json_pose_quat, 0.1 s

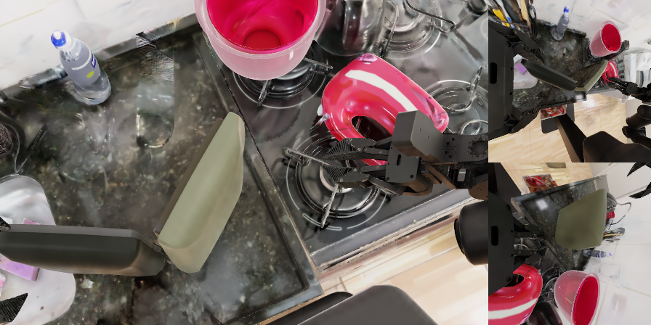R 335 -179 172, 48 59 -65, 78 -63 1, 12. L 347 270 314, -1 -48 -88, -100 7 -3, 84. Camera 153 51 1039, 26 -12 -96, -41 -91 0
{"right": {"position": [0.335, -0.179, 0.172], "rotation": [0.178, -0.819, -0.393, -0.379], "gripper": 0.012}, "left": {"position": [0.347, 0.270, 0.314], "rotation": [0.174, 0.656, -0.712, 0.179], "gripper": 0.084}}

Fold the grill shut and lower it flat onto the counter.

{"right": {"position": [0.332, -0.137, 0.156], "rotation": [0.193, -0.803, -0.429, -0.365], "gripper": 0.000}, "left": {"position": [0.367, 0.259, 0.311], "rotation": [0.185, 0.596, -0.771, 0.129], "gripper": 0.078}}
